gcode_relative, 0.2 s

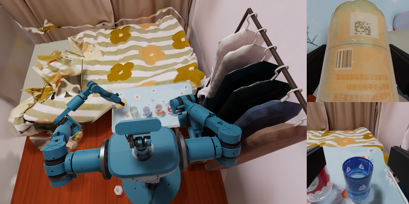R 387 -317 140, 99 0 -14, 0 -100 0, 72. L 506 183 91, -10 -50 -86, -53 -70 48, 62. Camera -165 -43 1324, 47 -3 -88, -10 -99 -2

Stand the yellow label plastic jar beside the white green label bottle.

T2 G91 G1 X-22.5 Y2.1 Z2.0 A10.7 B14.8 C9.3 S59.8
